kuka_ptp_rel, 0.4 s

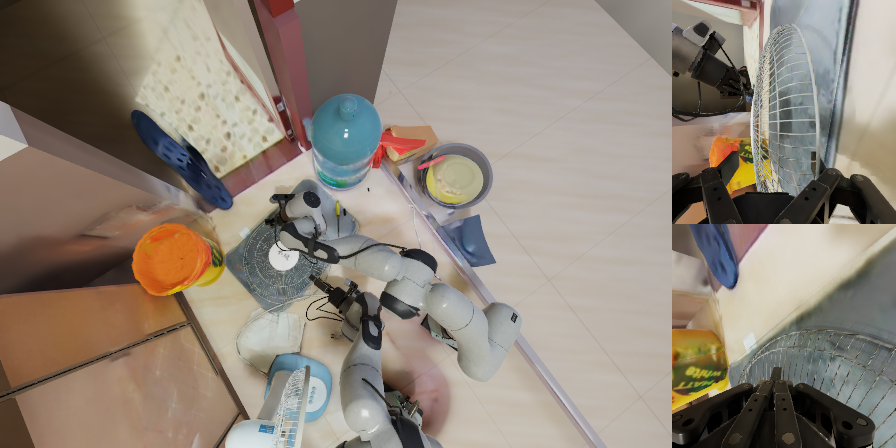R joints 0 64 5 -60 39 143 14, 871 -111 75, 39 45 -80, -52 -61 -59, 0. L joints -16 30 -18 -134 141 120 -71, 576 -36 84, 93 -1 -36, -36 0 -93, 88. Camera 528 -131 1191, 10 -14 -99, -81 -59 0

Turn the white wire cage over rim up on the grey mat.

R: PTP_REL {A1 -0.68, A2 -7.58, A3 0.68, A4 -9.16, A5 1.52, A6 1.91, A7 -1.60}
L: PTP_REL {A1 -0.24, A2 -0.65, A3 0.09, A4 -0.62, A5 0.34, A6 -1.16, A7 -0.41}
L: GRIP(87.4)
